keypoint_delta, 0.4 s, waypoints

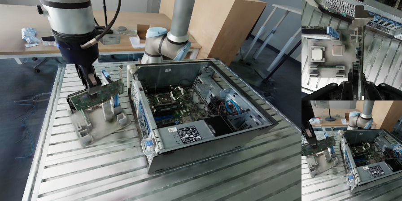R -135 280 276, 0 100 0, 60 0 -80, 16. Camera 504, 9 72 69, 99 -13 0

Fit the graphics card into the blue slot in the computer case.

R542457511507500485494500514
